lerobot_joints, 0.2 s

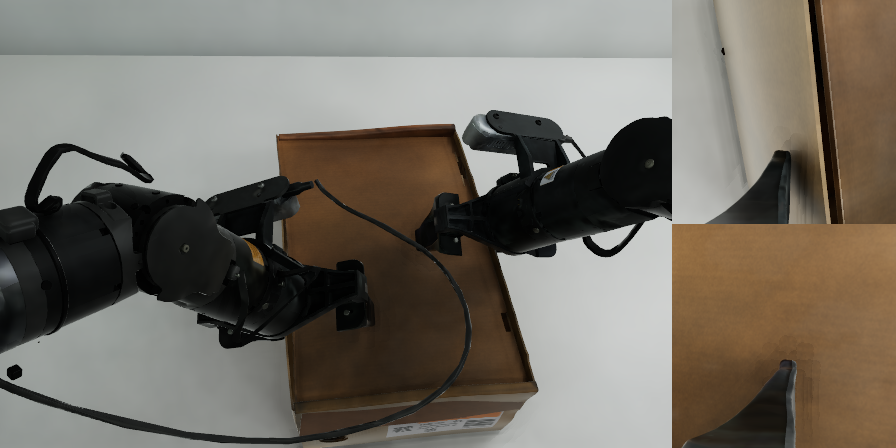R joints 21 94 -63 30 33 -9, 365 -103 128, 35 39 -85, 21 -92 -34, 79. L joints -41 87 -58 -20 36 -23, 272 37 130, 23 -45 -87, -6 -89 44, 83. Camera 34 32 581, 61 -2 -79, 0 -100 2
{"right_j1.pos": 21.0, "right_j2.pos": 93.9, "right_j3.pos": -62.6, "right_j4.pos": 29.6, "right_j5.pos": 33.2, "right_j6.pos": -8.9, "right_grip.pos": 79, "left_j1.pos": -41.1, "left_j2.pos": 87.5, "left_j3.pos": -57.5, "left_j4.pos": -19.8, "left_j5.pos": 35.5, "left_j6.pos": -22.8, "left_grip.pos": 83}

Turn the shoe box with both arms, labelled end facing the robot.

{"right_j1.pos": 20.3, "right_j2.pos": 92.3, "right_j3.pos": -61.4, "right_j4.pos": 31.7, "right_j5.pos": 34.9, "right_j6.pos": -10.8, "right_grip.pos": 79, "left_j1.pos": -40.7, "left_j2.pos": 85.0, "left_j3.pos": -54.9, "left_j4.pos": -20.9, "left_j5.pos": 33.8, "left_j6.pos": -21.1, "left_grip.pos": 83}
